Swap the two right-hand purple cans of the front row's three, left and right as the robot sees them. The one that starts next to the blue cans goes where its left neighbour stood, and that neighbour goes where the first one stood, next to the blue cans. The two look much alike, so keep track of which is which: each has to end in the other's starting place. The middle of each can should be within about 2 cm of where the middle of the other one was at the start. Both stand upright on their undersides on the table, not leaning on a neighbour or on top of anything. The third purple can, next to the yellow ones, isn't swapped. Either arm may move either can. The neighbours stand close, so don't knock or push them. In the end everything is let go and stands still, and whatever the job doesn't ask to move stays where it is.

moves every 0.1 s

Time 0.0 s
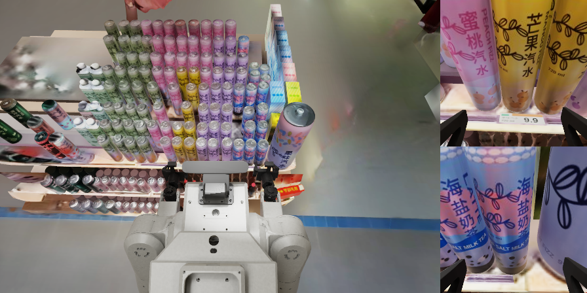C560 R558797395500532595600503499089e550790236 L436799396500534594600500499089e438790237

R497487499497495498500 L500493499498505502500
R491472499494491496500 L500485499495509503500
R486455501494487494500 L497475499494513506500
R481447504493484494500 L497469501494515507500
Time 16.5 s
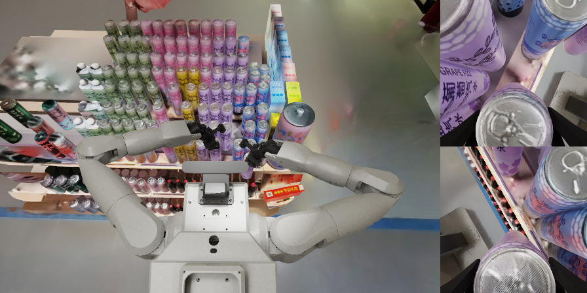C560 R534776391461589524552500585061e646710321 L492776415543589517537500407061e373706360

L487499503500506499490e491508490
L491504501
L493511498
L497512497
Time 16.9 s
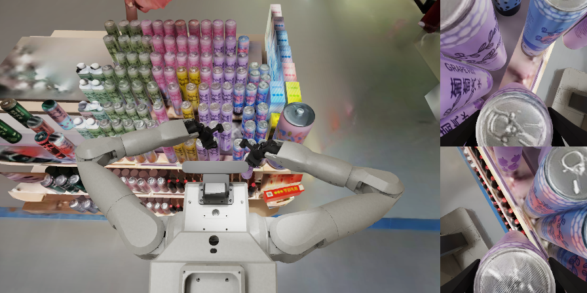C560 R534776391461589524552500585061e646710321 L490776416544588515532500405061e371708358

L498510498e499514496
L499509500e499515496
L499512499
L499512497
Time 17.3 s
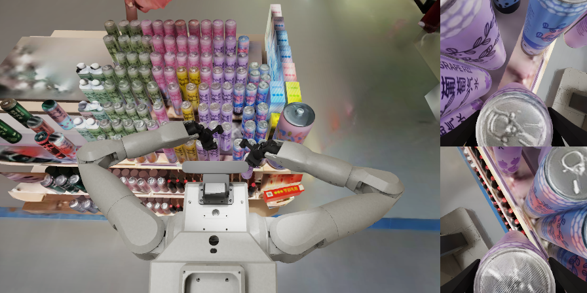C560 R534776391461589524552500585061e646710321 L490780415545588515532500405061e371711357

L500509498
L500506499499500499514
L499505499499500500511
L499505498499500500510
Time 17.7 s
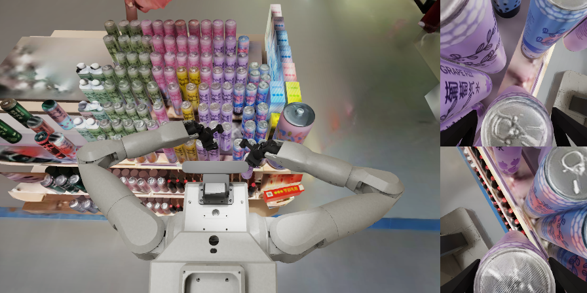C560 R534776391461589524552500585061e646710321 L491779416547587515532500405070e371712357

L496510496e500507498
L496513494498499502500e499508497
L496514494497499502500
L496513493497500502500
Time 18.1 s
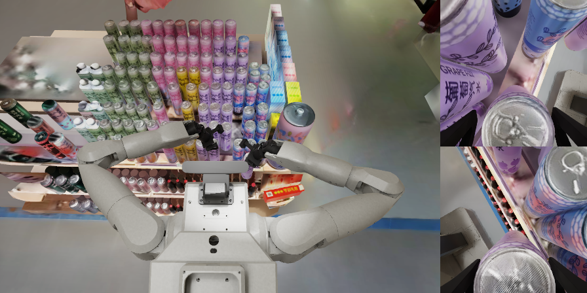C560 R534776391461589524552500585061e646710321 L490779416546588516532500405071e371712357

L498506497
hold
hold
hold
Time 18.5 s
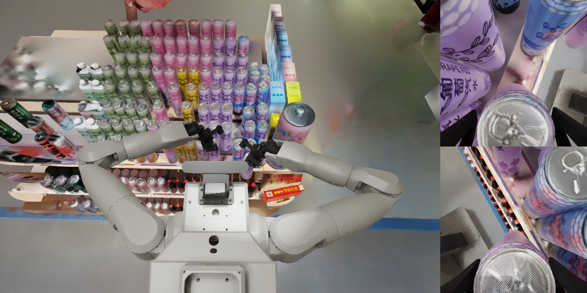C560 R534776391461589524552500585061e645710322 L490780415545588515532500405071e371713357

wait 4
R489500501 L498494500
R477500502 L497487499
R460499502 L495475499
R450499502 L493466499
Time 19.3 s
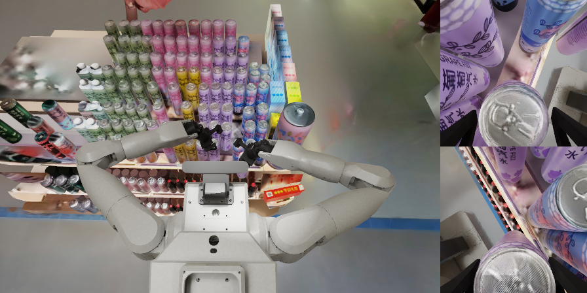C560 R524776392462589525554499584061e640713330 L488776414545588514532499405071e369711356

R447500505 L483462493
R449500508 L474465486
R459500521 L462475481501499500519
R467499532 L456482483501499500519
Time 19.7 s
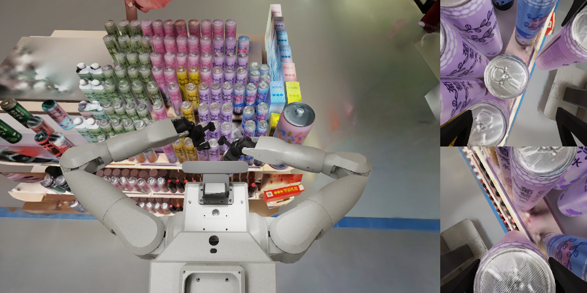C560 R507776395461589523552501586061e629717344 L481765410546588514531499405079e362705349

R483499540e478488527 L453488484501499500510
R496498542e486483520 L453489486
R503496539 L461491489e477501462
R504496535 L470493492e483504469
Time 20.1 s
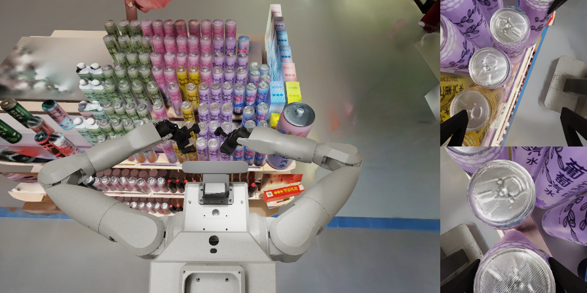C560 R504777411461589523552500585061e622714353 L461760405545588516533501406088e350702333

R504499525 L484500494
R503500515 L496506492
R499503506 L504501496
R499506504 L503499499
